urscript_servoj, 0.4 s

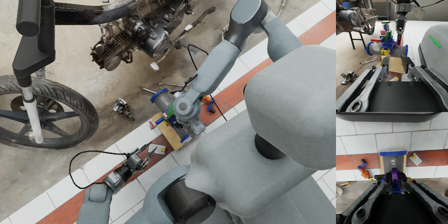R joints 12 81 -89 109 -21 -14 -67, 216 42 206, -1 0 -100, -6 100 0, 14. L joints 89 -18 3 -89 -39 -45 42, 205 207 246, 23 -92 -30, -97 -25 3, 29. Camera 48 229 1376, 21 -13 -97, -53 -84 0
servoj([0.2050, 1.4076, -1.5605, 1.8972, -0.3694, -0.2410, -1.1695]) # right
rq_move(220) # right
servoj([1.5471, -0.3224, 0.0516, -1.5620, -0.6782, -0.7800, 0.7262]) # left
rq_move(181) # left

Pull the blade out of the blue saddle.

servoj([0.1930, 1.3936, -1.5438, 1.8935, -0.3894, -0.2198, -1.1851]) # right
rq_move(255) # right
rq_move(179) # left
